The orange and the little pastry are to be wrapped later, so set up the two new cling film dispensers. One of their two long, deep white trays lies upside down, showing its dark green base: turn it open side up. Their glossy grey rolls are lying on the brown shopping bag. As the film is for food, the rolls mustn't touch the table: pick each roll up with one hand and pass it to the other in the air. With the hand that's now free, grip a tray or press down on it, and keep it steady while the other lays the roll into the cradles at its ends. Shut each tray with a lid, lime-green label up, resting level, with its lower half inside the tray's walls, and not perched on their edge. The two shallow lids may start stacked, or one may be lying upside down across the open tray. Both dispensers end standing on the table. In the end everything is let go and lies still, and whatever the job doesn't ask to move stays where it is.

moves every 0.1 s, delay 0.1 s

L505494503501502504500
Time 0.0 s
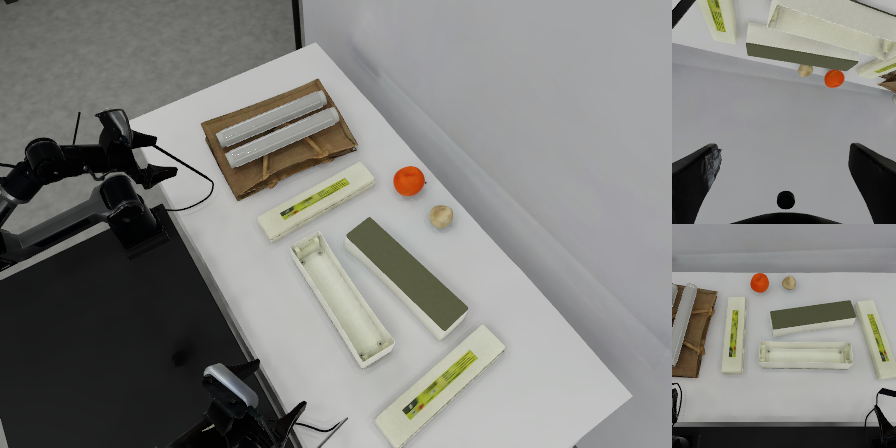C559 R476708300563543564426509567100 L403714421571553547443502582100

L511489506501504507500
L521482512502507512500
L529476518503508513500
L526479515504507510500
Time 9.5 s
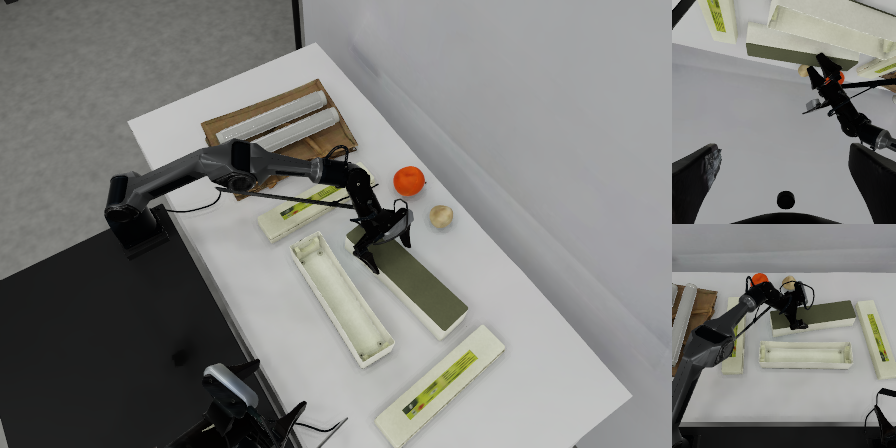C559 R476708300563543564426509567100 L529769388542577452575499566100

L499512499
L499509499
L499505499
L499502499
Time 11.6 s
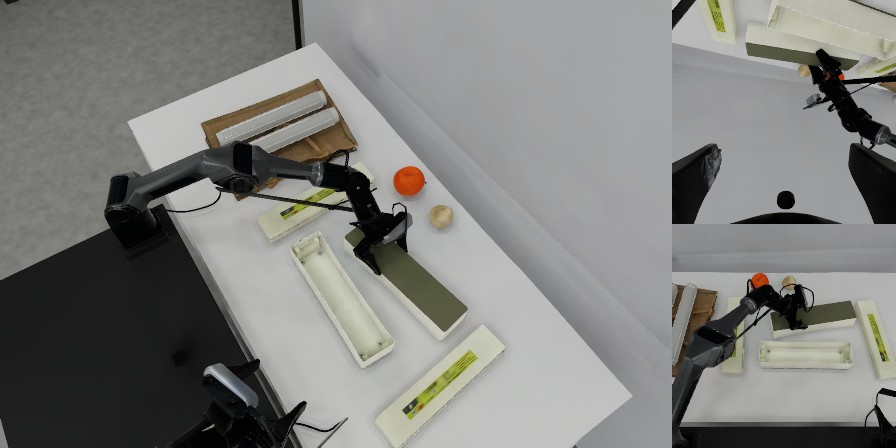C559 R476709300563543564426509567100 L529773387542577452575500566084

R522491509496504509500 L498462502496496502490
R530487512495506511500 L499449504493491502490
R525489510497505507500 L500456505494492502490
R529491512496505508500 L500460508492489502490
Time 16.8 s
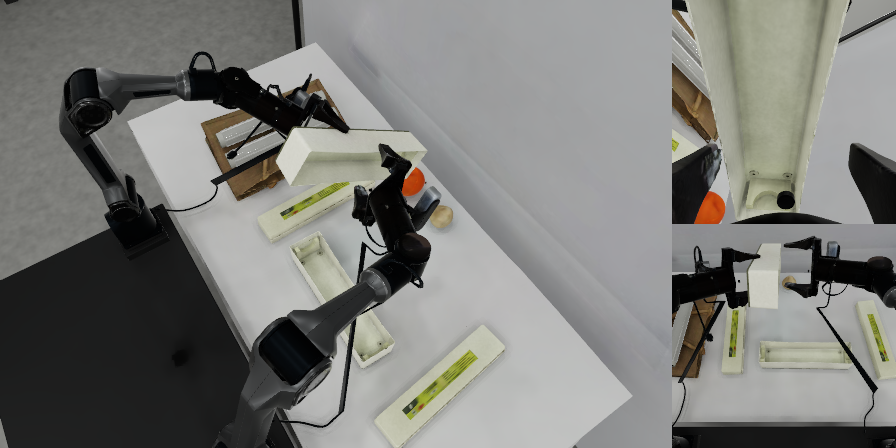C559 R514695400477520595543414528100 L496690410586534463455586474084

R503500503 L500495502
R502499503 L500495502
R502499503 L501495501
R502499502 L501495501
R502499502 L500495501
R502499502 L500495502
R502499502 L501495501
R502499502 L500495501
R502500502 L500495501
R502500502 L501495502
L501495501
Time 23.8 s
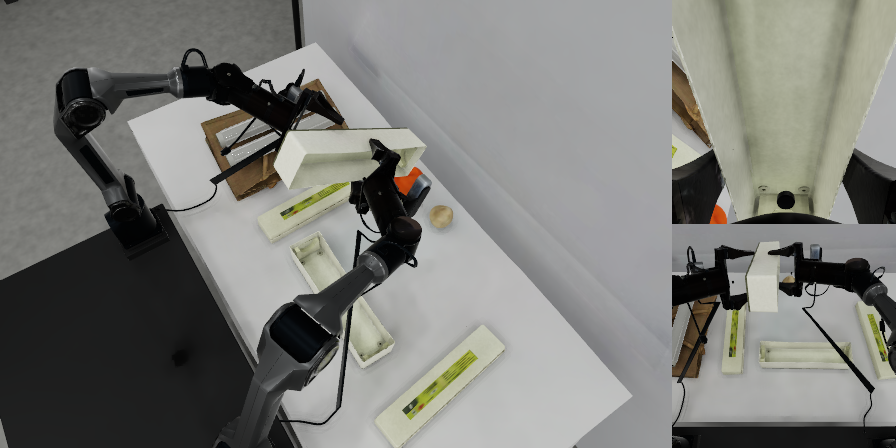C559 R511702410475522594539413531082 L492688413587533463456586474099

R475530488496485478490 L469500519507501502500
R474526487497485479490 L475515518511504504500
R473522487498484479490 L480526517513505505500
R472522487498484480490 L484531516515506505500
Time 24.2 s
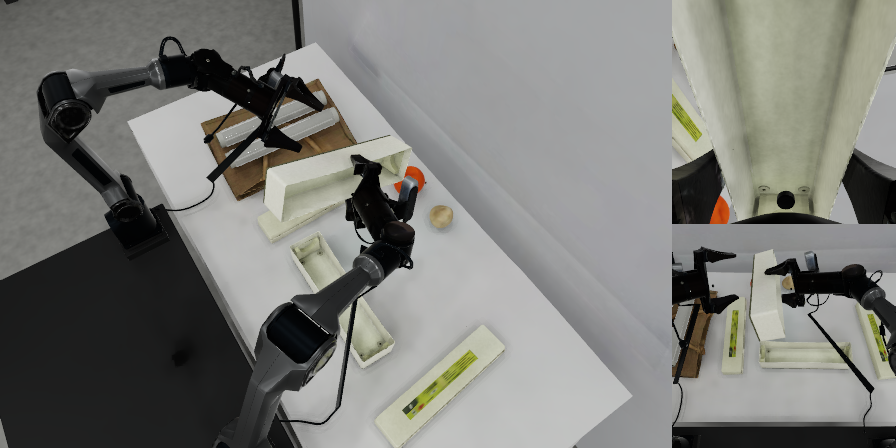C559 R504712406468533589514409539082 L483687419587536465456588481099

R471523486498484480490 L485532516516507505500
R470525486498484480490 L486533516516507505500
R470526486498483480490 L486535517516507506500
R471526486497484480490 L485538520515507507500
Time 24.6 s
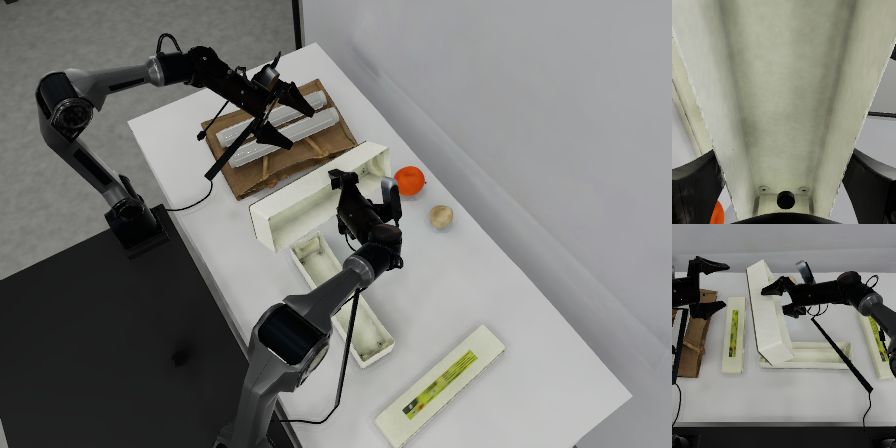C559 R495719402462543582487410541082 L478694424583544467453588499099

R472527486497484480490 L485539521515507507500
R474527486498485480490 L484540522515507507500
R476528487498485480490 L483539522515507507500
R478528487498485480490 L483539522515507507500
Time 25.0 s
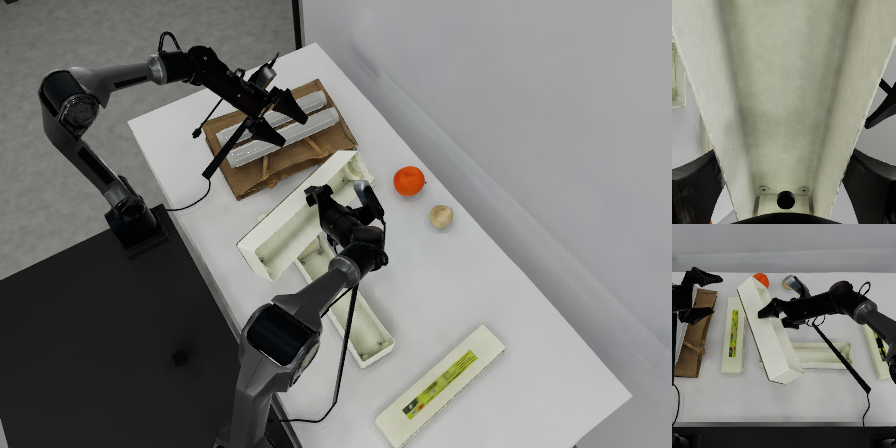C559 R486728397458554573461417539082 L473703431579554470449584518099

R479528487498485480490 L482538522514507507500
R480528486499485480490 L482538522514507507500
R481527485499484480490 L482537522514507507500
R481526485499484480490 L482536522514508507500
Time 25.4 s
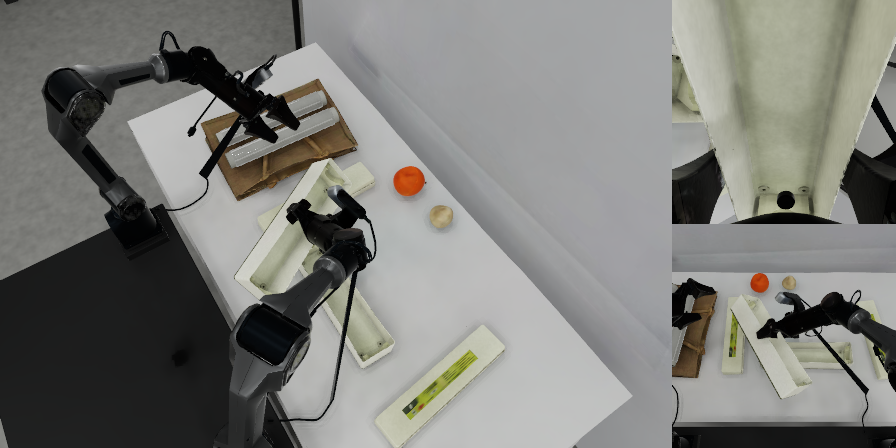C559 R479736393458564564438428531082 L468712439574563475447577535099

R482525485499483480490 L482536523515508507500
R482524484499483481490 L481536524515507508500
R482524484499483481490 L481536524514507508500
R482523483499483481490 L480536526514507507500
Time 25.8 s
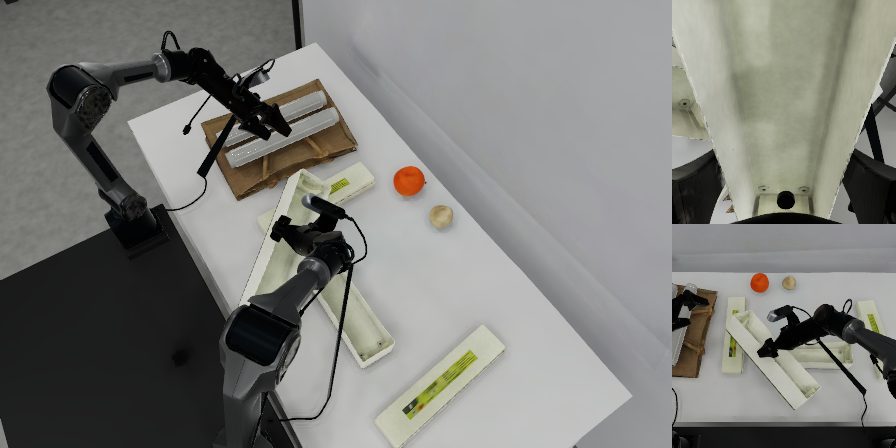C559 R472744388460573556420442518082 L462721445568570479447567551099

R482523483499482481490 L480536527514507507500
R485522483500482482490 L479536528515507507500
R487521483500482482490 L479536528515507508500
R489521482500481482490 L478535527515507508500
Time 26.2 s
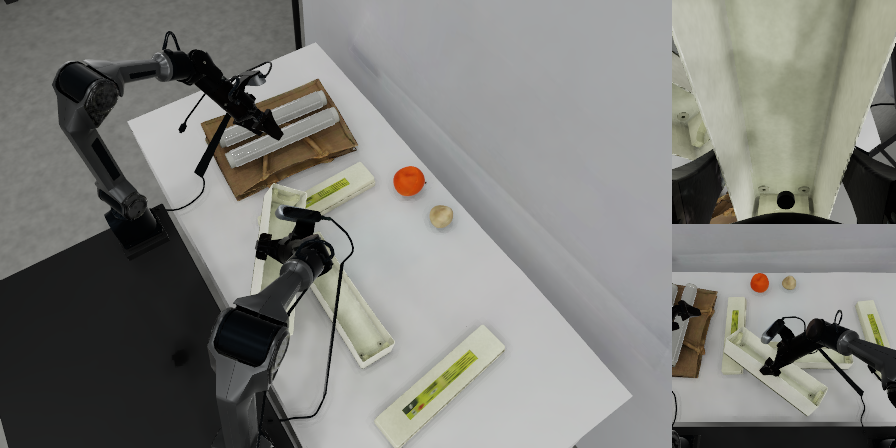C559 R465750382463580547409458500082 L456730453562577485448555565099

R491520481500481482490 L478534527514508508500
R494520481500481482490 L479533526514508508500
R496519481500481483490 L480531525514508508500
R499519481500480483490 L481530524514507507500
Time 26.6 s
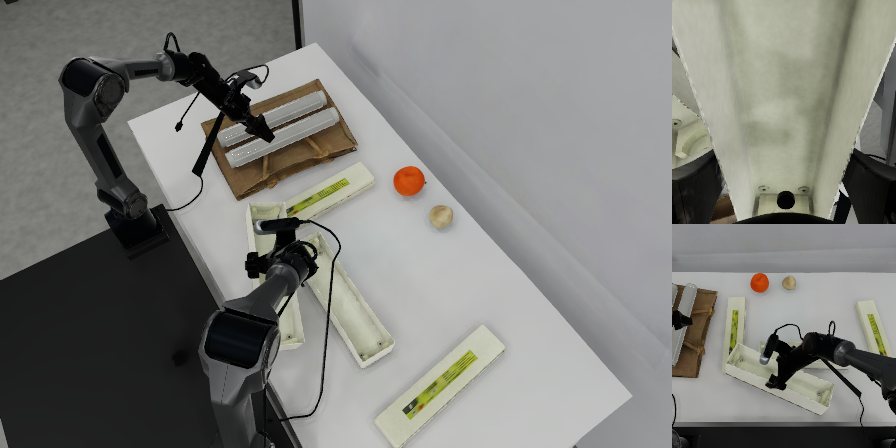C559 R461756377469586540405475480082 L450739461556582493451540577099

R500519481500480483490 L481529523514508507500
R501520482501480483490 L482528521513507507500
R502522482501480484490 L483527519512507508500
R502526487501485488490 L486526514509505506500
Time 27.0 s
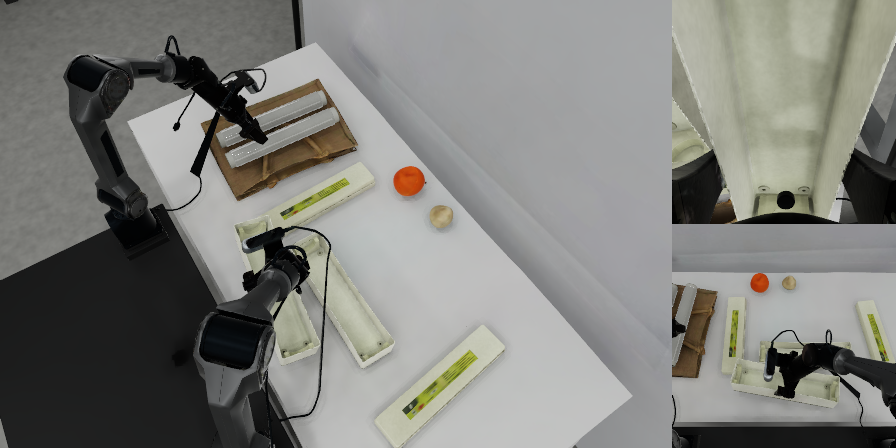C559 R461761371475591535409490460082 L445745468552586501456525586099

R503527492500490492490 L489523509505504505500
R503527495500495495490 L492520505503503504500
R502525496499497497490 L495517503502501503500
R502521496499498498490 L496515502
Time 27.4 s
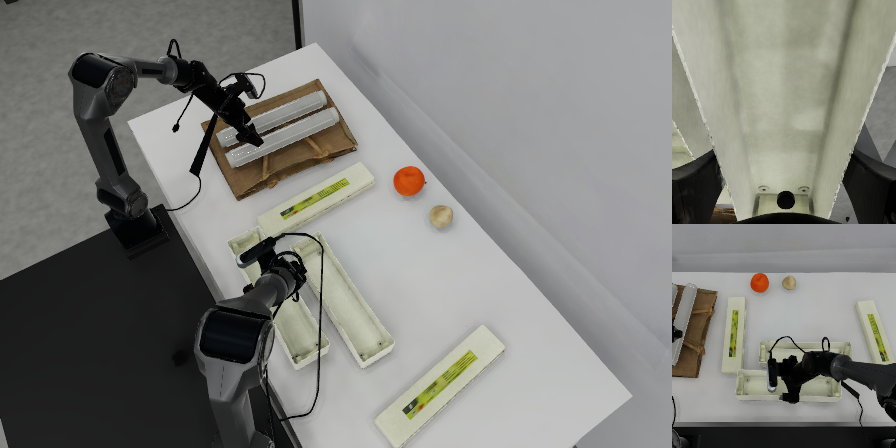C559 R461768369479592533414498449082 L442750471548587505460517590099

R502519496 L496514501
R502518496 L497514500
R501517496 L498514499
R501517496 L498514499
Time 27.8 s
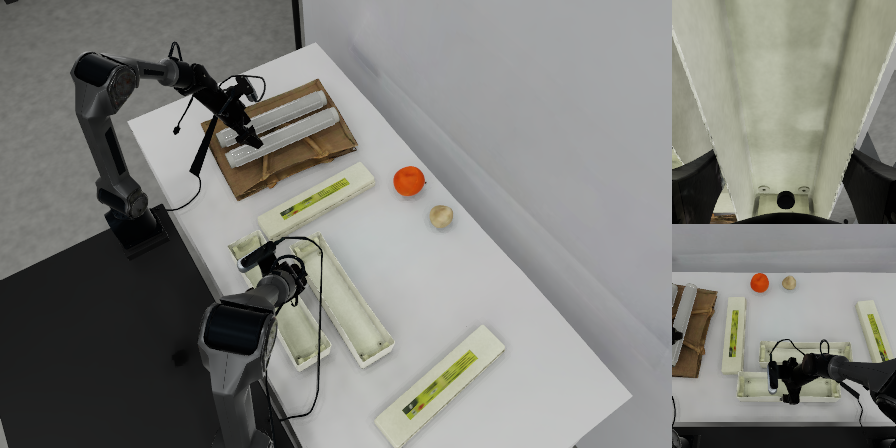C559 R461771369479592534414499448082 L442753472548588506460515591099

R501517496 L498513499
R501515495 L497512499
R501512495 L497510499
R501510495 L497509499
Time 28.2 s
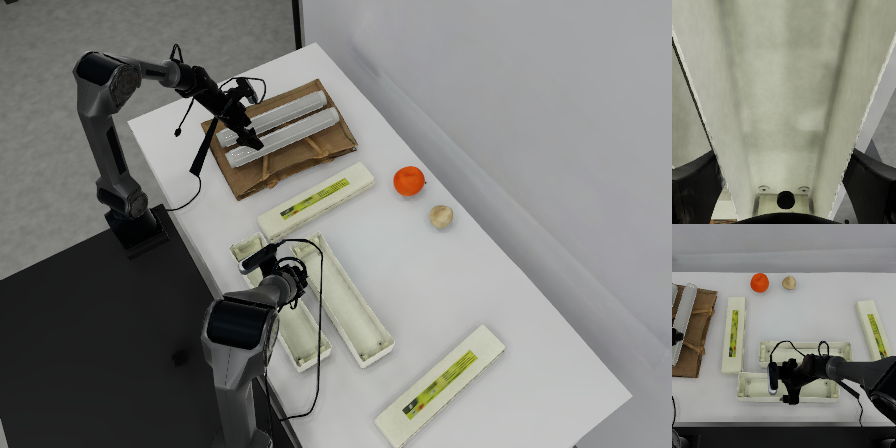C559 R461774369479592534414500449082 L442754472548588506460515591099

R501509495 L497509499
R501509495 L497509499
R501508495 L498508499
R501508495 L498508499
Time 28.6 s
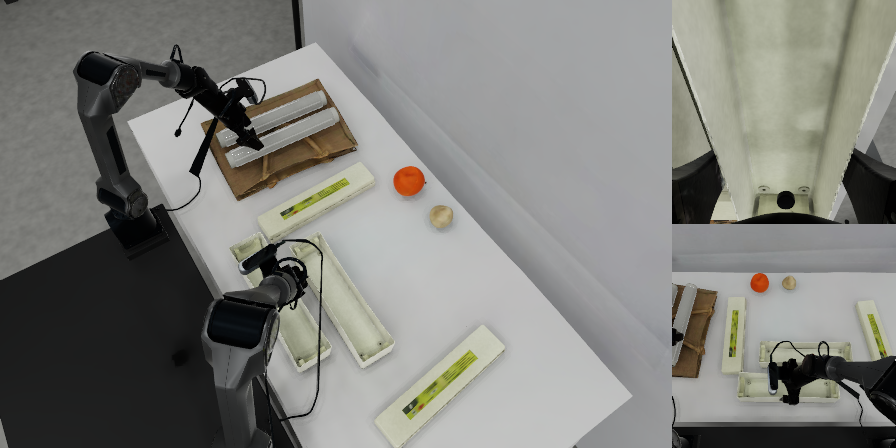C559 R461774369479592534414500449082 L442755472548587506460515591099

R501508495497500499490 L497508499
R501508495497500499490 L497508499
R501508495 L497508499
R501508495 L498508499
R501508496 L498508499
R501506497 L498508499
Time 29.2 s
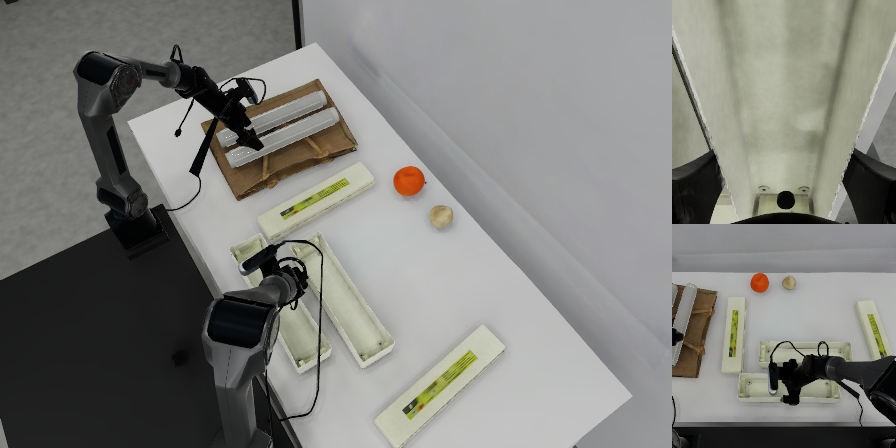C559 R461775368479592533414499449082 L442755472548588506460515591099

R501505497 L497507499
R501505497 L497507499
R501505497 L498506499
R501505497 L498506499
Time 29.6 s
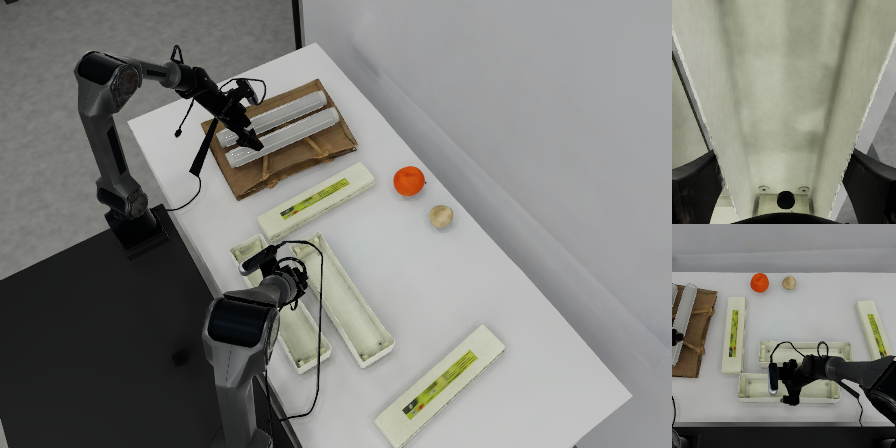C559 R461775368479592533414499449082 L442755472548588506460515590099

R502505497 L498505499
R501505497 L498505499
R501505497 L498505499
R501505497 L498505499
R501505497 L498505499
R501505497 L498505499
R501504497 L499504499
R501502498 L499502499
R500501498
R500501498
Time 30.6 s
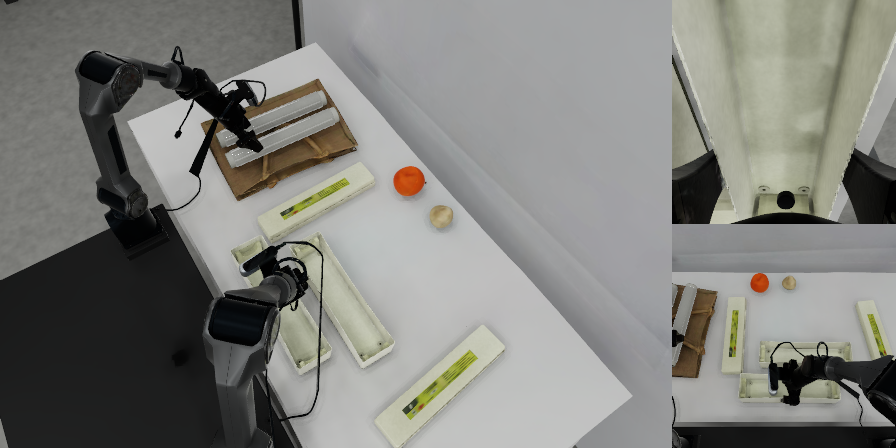C559 R461776368480592532414499449082 L441756471547588506460515590099

hold
hold
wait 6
R500502500 L501511501500500500460
R500504500 L502522502501500501460
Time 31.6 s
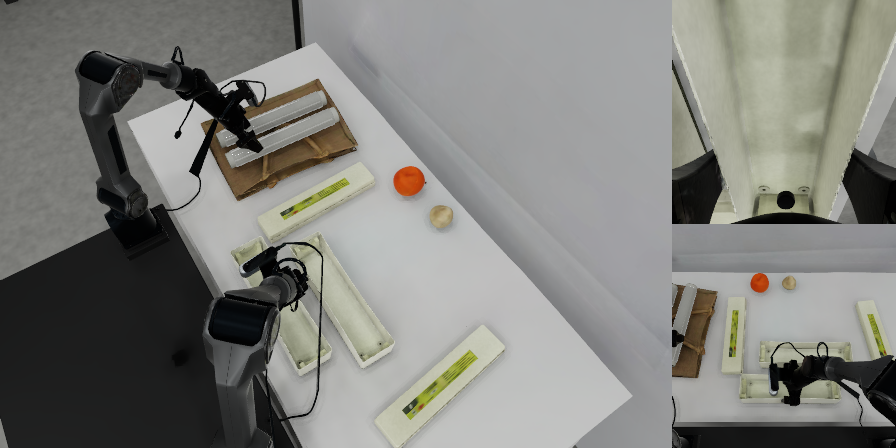C559 R461776367480593532414499449082 L441757471547588506459516590093

R500504500 L502520502501500501473
R499504501 L501520501501500500493
R499503501 L502518500
R499503501 L502519499
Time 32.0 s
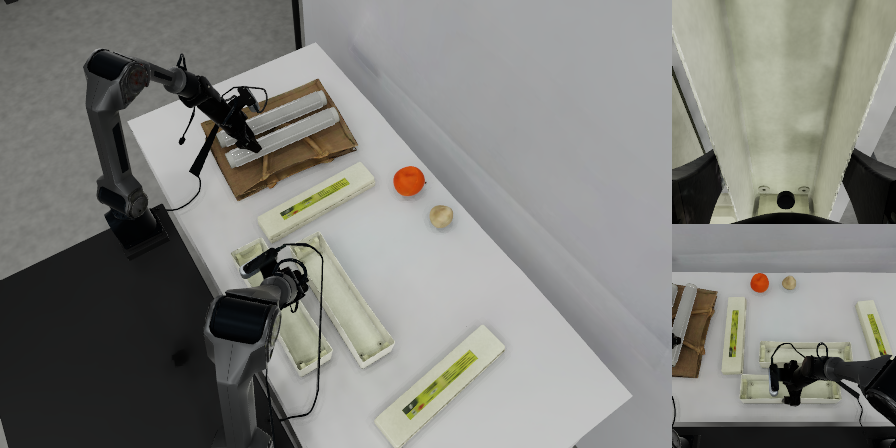C559 R462777367480593532414499448082 L441763472546588507458515589059

R499502501 L502517500
R499502500 L502514500
L501508500
R500501500 L501507499
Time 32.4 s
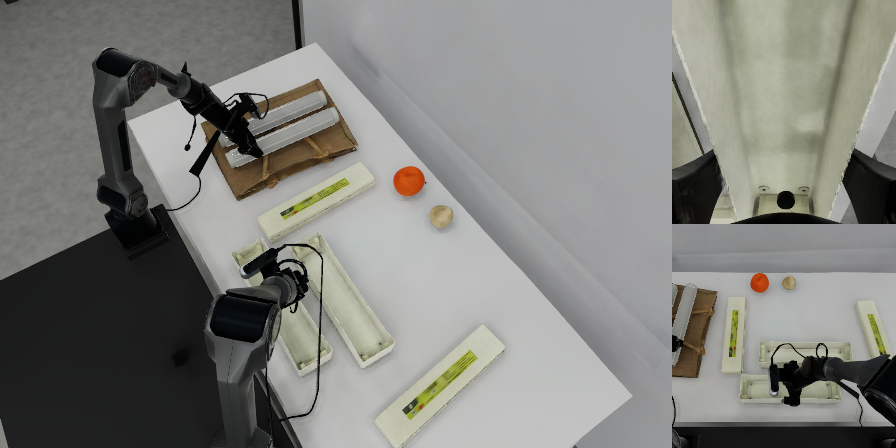C559 R461778367480593532414499448082 L441768472546588508458514589059

R500502500 L501507499
R499502500 L501509499
R499503501 L501510499
R499503500 L501509499
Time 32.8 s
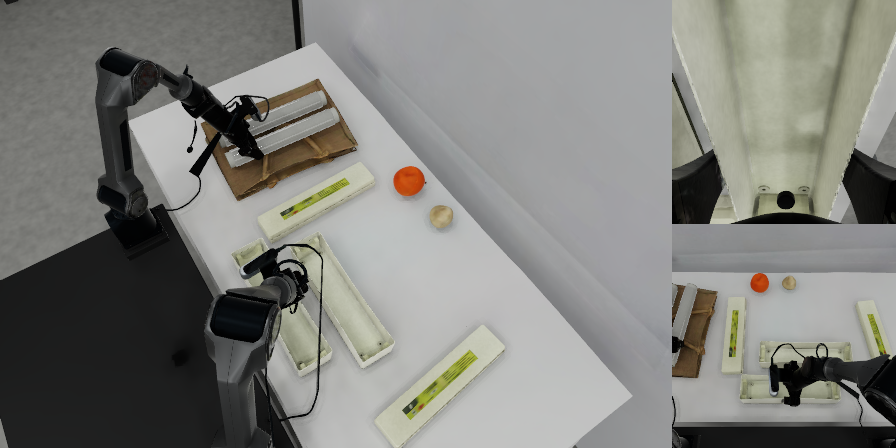C559 R461778367480593532414500449082 L442771473546588508458514589059

R499503500 L500505499
R499502500 L500503499
R499502500
R499502500
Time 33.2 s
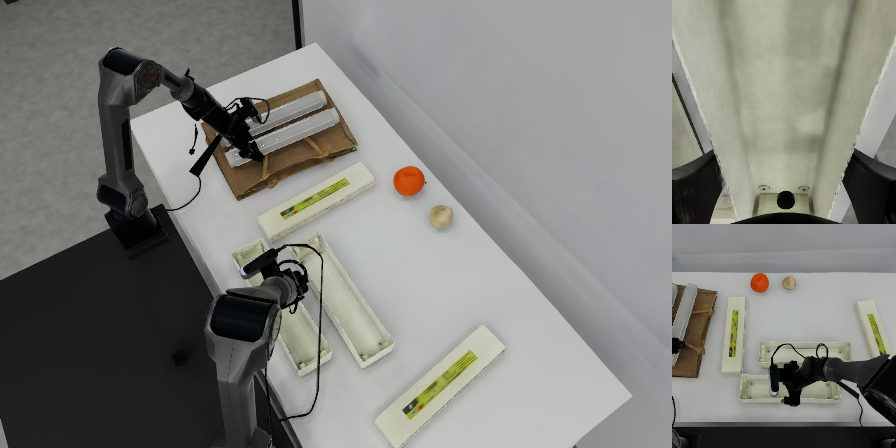C559 R462778367480593532414500449082 L442772473546588508458514590059

R499502500
R500502500
R499502500
hold
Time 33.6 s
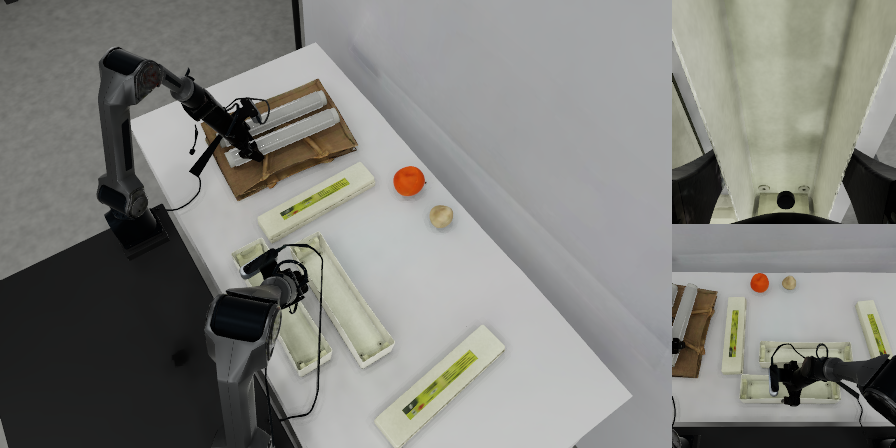C559 R461778368480593532414500449082 L442772472546588508458514590059

hold
R500502500
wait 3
R499502500500500500519 L501499500499500500460
R500502500500500500519 L500499499499500500460
